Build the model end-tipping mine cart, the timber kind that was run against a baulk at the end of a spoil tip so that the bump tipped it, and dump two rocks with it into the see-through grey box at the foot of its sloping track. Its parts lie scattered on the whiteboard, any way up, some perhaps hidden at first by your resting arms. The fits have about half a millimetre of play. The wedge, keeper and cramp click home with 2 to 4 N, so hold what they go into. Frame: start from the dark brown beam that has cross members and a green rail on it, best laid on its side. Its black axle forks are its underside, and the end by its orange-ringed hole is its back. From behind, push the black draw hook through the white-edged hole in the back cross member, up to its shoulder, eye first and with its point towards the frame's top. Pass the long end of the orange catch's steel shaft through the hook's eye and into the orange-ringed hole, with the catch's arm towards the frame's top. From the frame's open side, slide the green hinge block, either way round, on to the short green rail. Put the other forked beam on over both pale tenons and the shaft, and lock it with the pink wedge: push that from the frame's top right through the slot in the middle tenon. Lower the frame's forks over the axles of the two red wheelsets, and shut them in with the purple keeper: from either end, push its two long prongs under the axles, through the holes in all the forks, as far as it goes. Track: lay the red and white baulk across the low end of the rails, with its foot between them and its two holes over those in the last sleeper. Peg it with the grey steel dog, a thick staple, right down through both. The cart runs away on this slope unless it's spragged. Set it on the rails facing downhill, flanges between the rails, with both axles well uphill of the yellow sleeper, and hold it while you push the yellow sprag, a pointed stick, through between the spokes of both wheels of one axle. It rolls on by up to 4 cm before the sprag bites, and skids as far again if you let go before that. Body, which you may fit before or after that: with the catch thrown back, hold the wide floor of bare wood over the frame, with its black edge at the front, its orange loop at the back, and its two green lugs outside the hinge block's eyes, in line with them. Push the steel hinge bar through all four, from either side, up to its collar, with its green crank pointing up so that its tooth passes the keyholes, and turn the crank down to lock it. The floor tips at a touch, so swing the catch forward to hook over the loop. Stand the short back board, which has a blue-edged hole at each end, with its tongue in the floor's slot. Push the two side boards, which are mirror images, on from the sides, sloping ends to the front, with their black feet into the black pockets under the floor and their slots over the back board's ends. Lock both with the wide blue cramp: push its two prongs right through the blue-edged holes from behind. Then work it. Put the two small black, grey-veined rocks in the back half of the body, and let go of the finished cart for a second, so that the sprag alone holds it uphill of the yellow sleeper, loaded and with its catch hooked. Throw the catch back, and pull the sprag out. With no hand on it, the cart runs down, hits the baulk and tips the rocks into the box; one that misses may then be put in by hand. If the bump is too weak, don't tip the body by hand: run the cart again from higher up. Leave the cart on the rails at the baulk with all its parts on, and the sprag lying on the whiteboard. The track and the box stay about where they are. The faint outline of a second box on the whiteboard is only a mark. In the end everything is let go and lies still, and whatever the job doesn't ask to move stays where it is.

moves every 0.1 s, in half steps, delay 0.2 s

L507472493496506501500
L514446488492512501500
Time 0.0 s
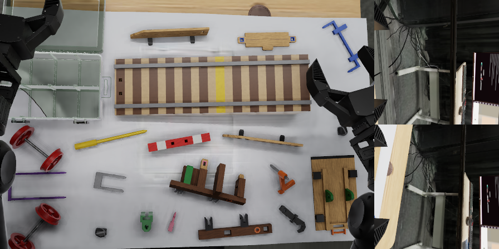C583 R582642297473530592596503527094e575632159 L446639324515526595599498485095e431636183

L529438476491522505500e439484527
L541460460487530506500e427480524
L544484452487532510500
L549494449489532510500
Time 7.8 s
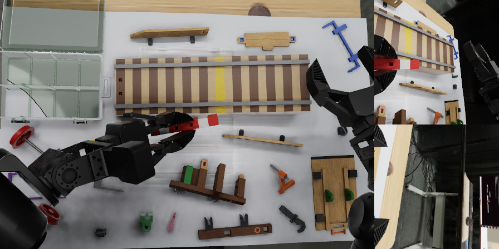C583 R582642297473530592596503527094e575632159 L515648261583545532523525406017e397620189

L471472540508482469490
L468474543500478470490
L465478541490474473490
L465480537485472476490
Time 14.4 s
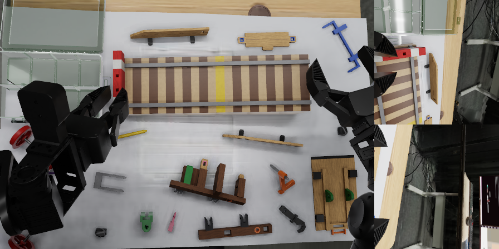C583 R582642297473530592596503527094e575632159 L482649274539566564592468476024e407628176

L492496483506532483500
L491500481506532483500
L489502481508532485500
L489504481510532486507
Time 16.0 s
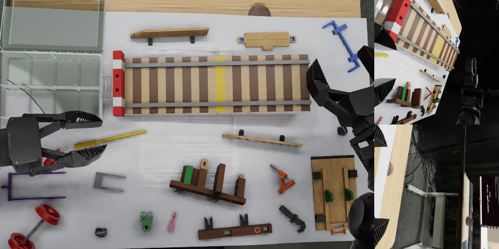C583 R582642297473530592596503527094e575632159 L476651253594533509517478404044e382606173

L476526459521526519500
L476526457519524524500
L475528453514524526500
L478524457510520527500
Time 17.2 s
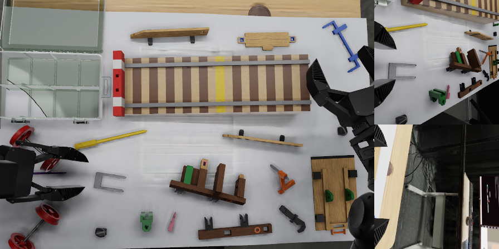C583 R582642297473530592596503527094e575632159 L465663236575566490486500401046e374594175

L498510488501506508500
L498508488501504508500
L501502492
L501500496
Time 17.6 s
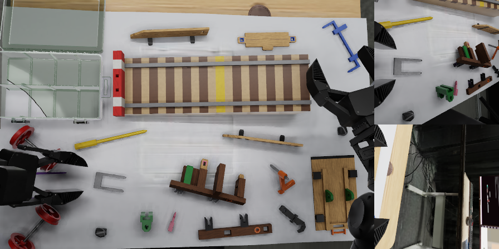C583 R582642297473530592596503527094e575632159 L464666234570571488484500401046e374592175

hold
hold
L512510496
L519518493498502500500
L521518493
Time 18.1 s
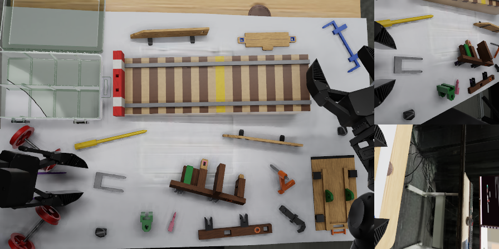C583 R582642297473530592596503527094e575632159 L465666234569571489483501401046e374593175

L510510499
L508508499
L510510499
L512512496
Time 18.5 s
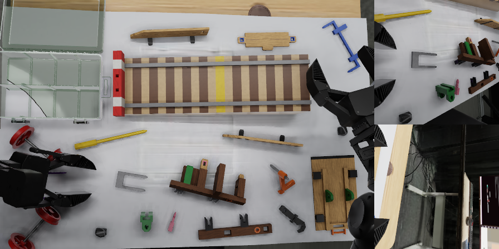C583 R582642297473530592596503527094e575632159 L468669233569571488482500402046e376597175

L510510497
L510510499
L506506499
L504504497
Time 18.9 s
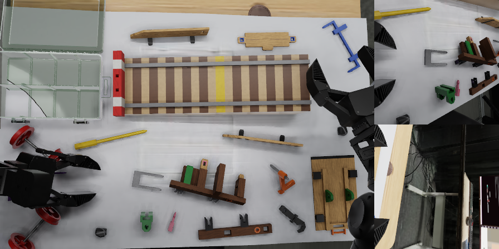C583 R582642297473530592596503527094e575632159 L470671233569571487482500402046e377599175

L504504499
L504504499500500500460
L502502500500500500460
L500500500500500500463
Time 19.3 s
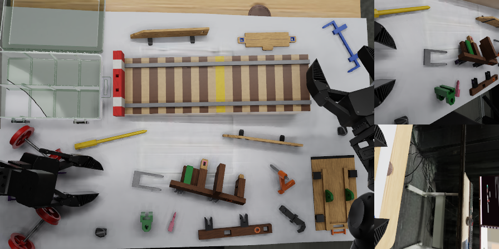C583 R582642297473530592596503527094e575632159 L471672232569571487482500402037e378600175

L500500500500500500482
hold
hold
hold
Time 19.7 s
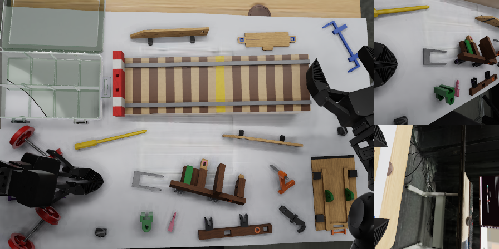C583 R582642297473530592596503527094e575632159 L471672232570571487482500402000e378601175

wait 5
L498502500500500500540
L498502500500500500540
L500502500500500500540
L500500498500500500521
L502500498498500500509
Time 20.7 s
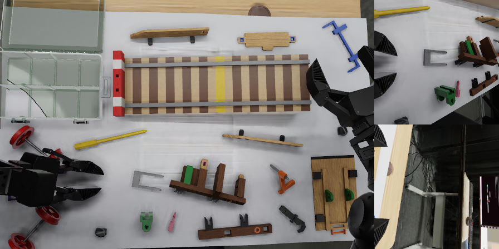C583 R582642297473530592596503527094e575632159 L471672233569571488482500402037e378601175

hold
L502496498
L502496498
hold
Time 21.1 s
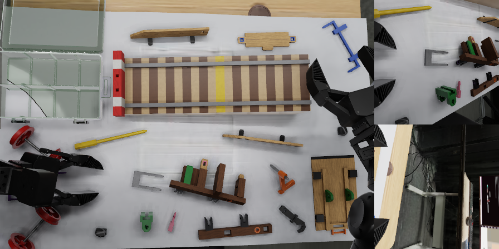C583 R582642297473530592596503527094e575632159 L470672233569571487483499401046e378600175

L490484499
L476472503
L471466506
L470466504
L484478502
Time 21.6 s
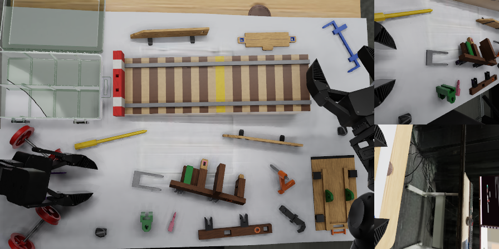C583 R582642297473530592596503527094e575632159 L466668233569571487483499402046e376597175

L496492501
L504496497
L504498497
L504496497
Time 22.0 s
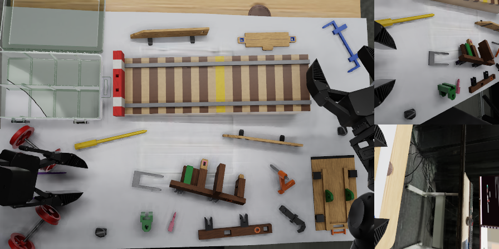C583 R582642297473530592596503527094e575632159 L465666234569571487483499402046e375594176

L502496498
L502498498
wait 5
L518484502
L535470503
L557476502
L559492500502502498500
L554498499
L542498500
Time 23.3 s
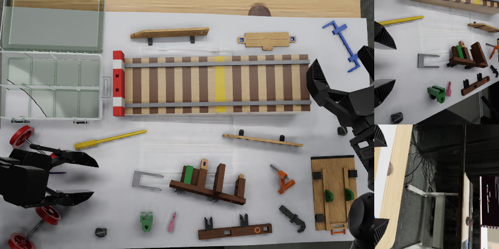C583 R582642297473530592596503527094e575632159 L473663234569571488483499401046e377598177

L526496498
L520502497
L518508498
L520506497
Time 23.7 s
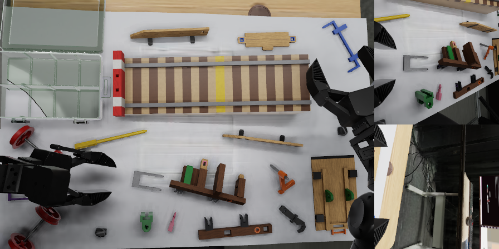C583 R582642297473530592596503527094e575632159 L479663234569571488483500402046e380604178

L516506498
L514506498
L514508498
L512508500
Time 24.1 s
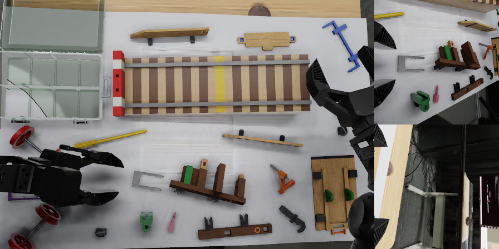C583 R582642297473530592596503527094e575632159 L482664234570571487482500402046e382606179

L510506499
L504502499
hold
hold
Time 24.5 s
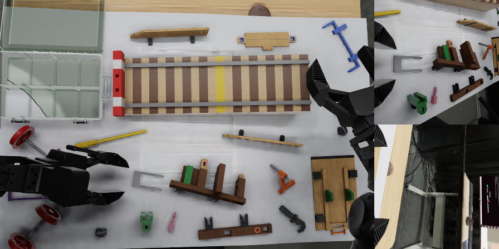C583 R582642297473530592596503527094e575632159 L484665234570571487482500402046e384608179

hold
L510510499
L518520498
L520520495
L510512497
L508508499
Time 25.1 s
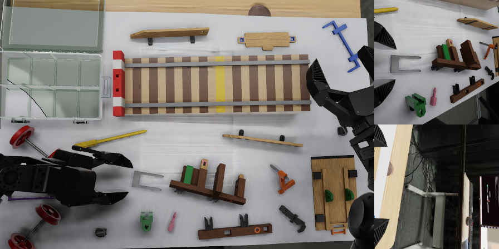C583 R582642297473530592596503527094e575632159 L487668233569571487482500402046e385610180

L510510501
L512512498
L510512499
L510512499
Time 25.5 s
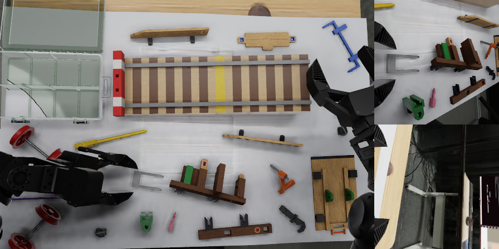C583 R582642297473530592596503527094e575632159 L488670233569571487482500402046e387612180

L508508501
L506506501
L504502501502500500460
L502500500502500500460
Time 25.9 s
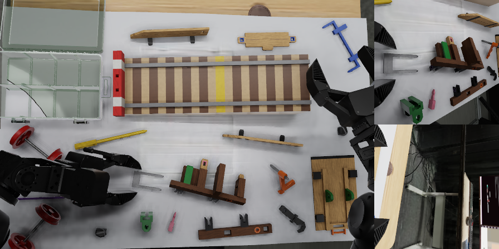C583 R582642297473530592596503527094e575632159 L490672233569571487482499402046e388613180

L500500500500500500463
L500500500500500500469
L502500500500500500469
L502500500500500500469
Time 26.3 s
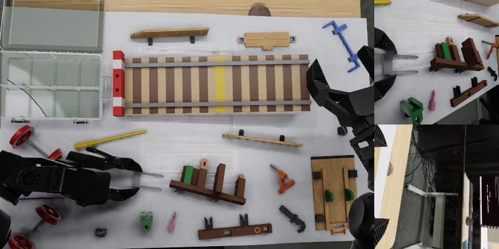C583 R582642297473530592596503527094e575632159 L490672233569571487482500402032e388613180

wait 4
L500486500
L500472500
L503446510506502499490
L507430521508502499490
L518418546518506500490
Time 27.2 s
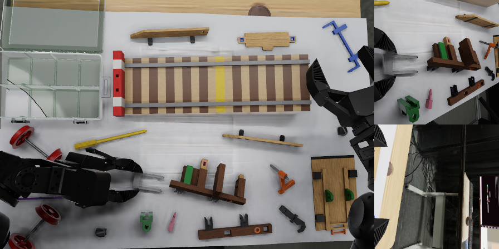C583 R582642297473530592596503527094e575632159 L490667233569571488482500402032e388613182

L527414567526508500490
L533416580533510502490
L536422584535512501490
L534430584537514503490
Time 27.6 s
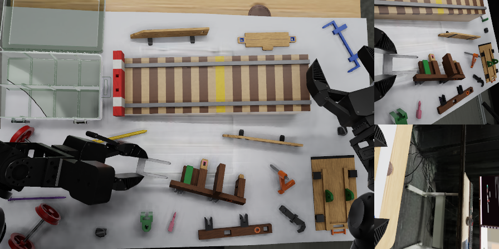C583 R582642297473530592596503527094e575632159 L495652245568573496477516404032e390613191

L530440585537514503490
L527448579535516505490
L525452577535516507490
L524458571533516508490
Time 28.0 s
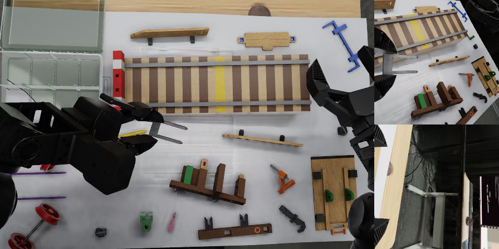C583 R582642297473530592596503527094e575632159 L501639261566574508467539414032e395613204

L519462566531516508490
L512476543521510505490
L510478543521512505490
L513474553527516506490
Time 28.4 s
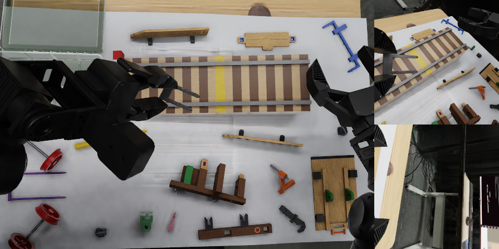C583 R582642297473530592596503527094e575632159 L505632274564575518457554427032e399610214

L513468563532518510490
L512470559532518510490
L512474555530520510490
L509476553530522510490
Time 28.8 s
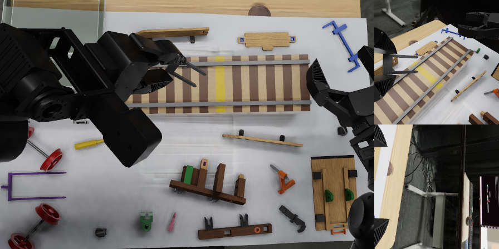C583 R582642297473530592596503527094e575632159 L508626284562574525445564446032e402606221

L507478552530522512490
L503480548530520512490
L502482544528522510490
L501484540526524513490
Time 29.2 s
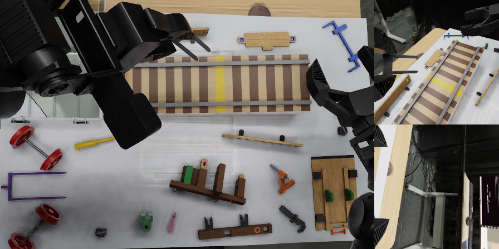C583 R582642297473530592596503527094e575632159 L510622294560573531433568471032e405600228

L499486538526524513490
L497486535526524511490
L492490531526524511490
L494490527526526513490
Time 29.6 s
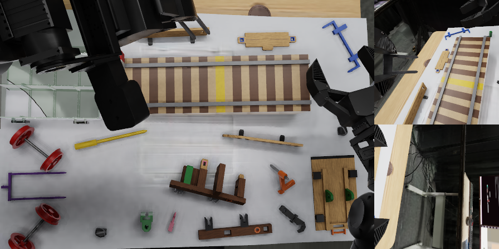C583 R582642297473530592596503527094e575632159 L510620302560572534423564500032e407593234

L491494521524526513490
L489494520524526511490
L486498516521528509490
L486500512521528509490
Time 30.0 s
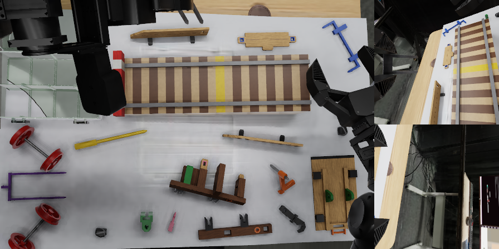C583 R582642297473530592596503527094e575632159 L508619306561571535421556523032e407588237

L483502508522528511490
L482504502521530509490
L478504499521530509490
L475508495519530509490
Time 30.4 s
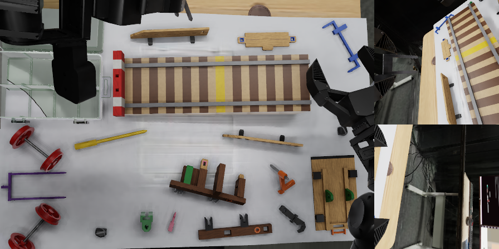C583 R582642297473530592596503527094e575632159 L506620307564570533425545549032e407583239

L476508489519530507490
L474512485519532505490
L471516480519532505490
L470518476519532505490
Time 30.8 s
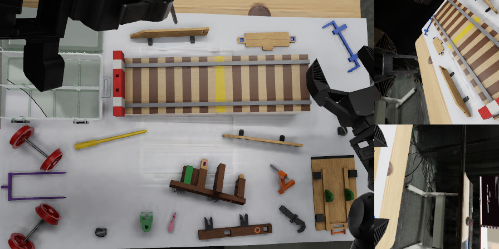C583 R582642297473530592596503527094e575632159 L501622306567568528437532571032e404581237

L470520470519534503490
L467524466517534504490
L464530460516532502490
L464532457516534500490
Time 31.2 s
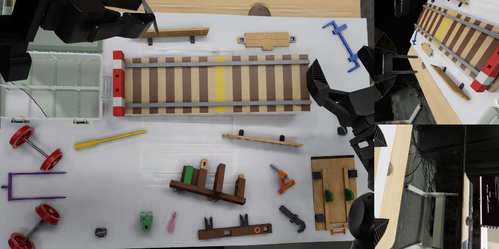C583 R582642297473530592596503527094e575632159 L494626301571567521455519587032e396580232

L461538453514532500490
L465536454512528498490
L472530461508520499490
L480526470504514499490
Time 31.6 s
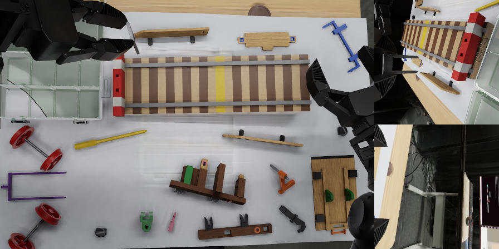C583 R582642297473530592596503527094e575632159 L487632293576564512477508597032e388580225

L484520474504512497490
L485518478504510497490
L487516482502508500490
L490512485502508500490
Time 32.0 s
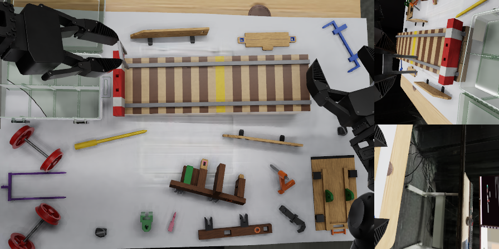C583 R582642297473530592596503527094e575632159 L483636288577563508486505599032e385581220

L492510487502506500490
L490512487500504500490
L492510487500506498490
L492510487502506498490
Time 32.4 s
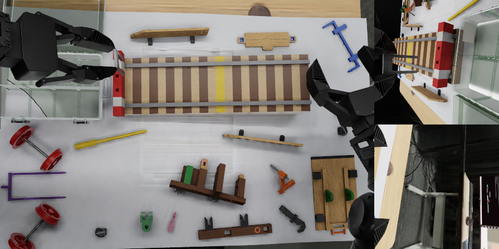C583 R582642297473530592596503527094e575632159 L482638286578563506490503599032e383581218

L491508493
L494504497
L498500498
hold
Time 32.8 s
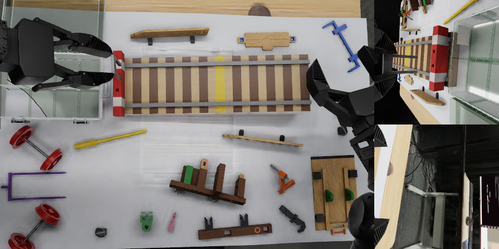C583 R582642297473530592596503527094e575632159 L481639284578562504493502600032e382582217

hold
L495510493500502500490
L492516489502504500490
L492518487500506500490
L492514489
L491514493502502500490
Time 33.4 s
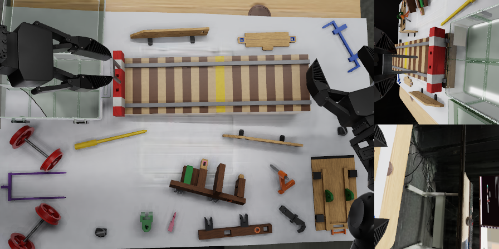C583 R582642297473530592596503527094e575632159 L480641283579562502496501600032e382582216

L491514491502504500490
L493516491
L493512495500502500490
L495508497
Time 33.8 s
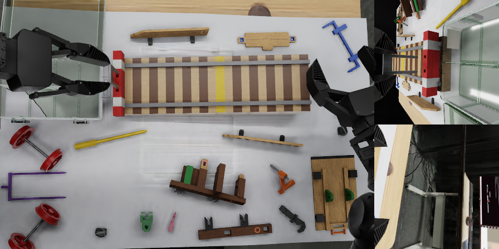C583 R582642297473530592596503527094e575632159 L479643281579562501499500600032e381583215

L496504499
hold
hold
hold
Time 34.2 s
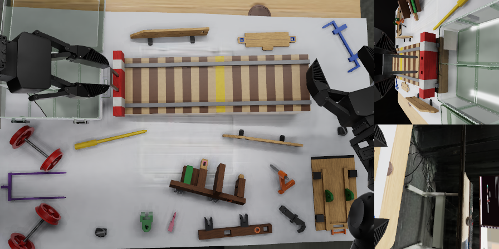C583 R582642297473530592596503527094e575632159 L478644281579562501499500600032e381583214

hold
hold
L498502502
L500506502
L500508502
L502504500
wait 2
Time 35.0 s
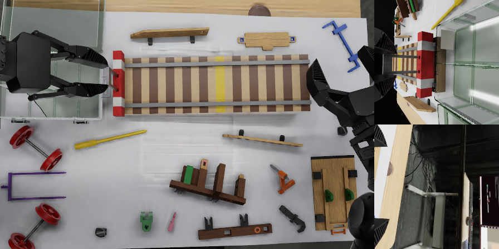C583 R582642297473530592596503527094e575632159 L478645281579562501499500600032e381583214

hold
L504500499
L506500499
L504504499
L502508500
L502510502
L502510502
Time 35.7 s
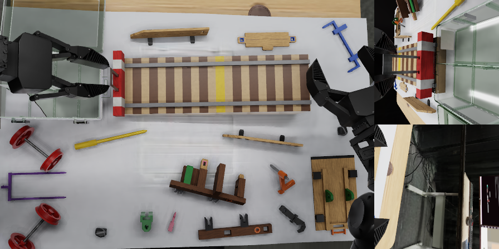C583 R582642297473530592596503527094e575632159 L478646281579562501499500600032e382584214

L502508502
L502508500
L502506500
hold
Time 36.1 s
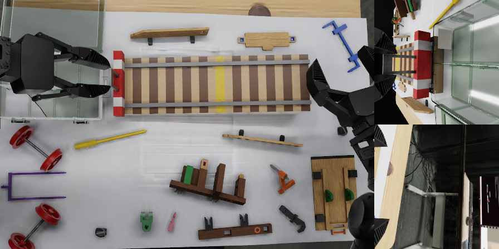C583 R582642297473530592596503527094e575632159 L479647281579562501499500600032e382584215

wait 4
L500502500
L498502500
L500512500
L502522500
L502518500
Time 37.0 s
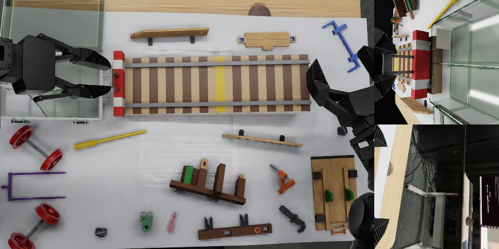C583 R582642297473530592596503527094e575632159 L479649281579562501499500600032e382585215

L500516500
L500516500
L502516500
L502510500
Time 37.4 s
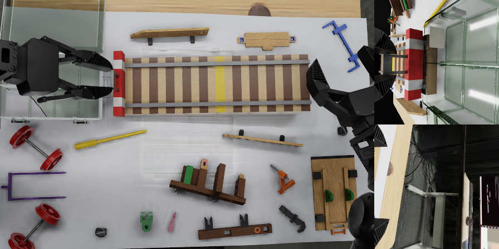C583 R582642297473530592596503527094e575632159 L479652281579562501499500600032e383586215

L500508500
L500508500
L500510500
L500510500
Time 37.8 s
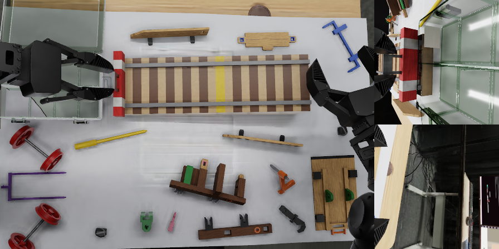C583 R582642297473530592596503527094e575632159 L479654281579562501499500600032e384587215

L502508500
L502506500
hold
hold
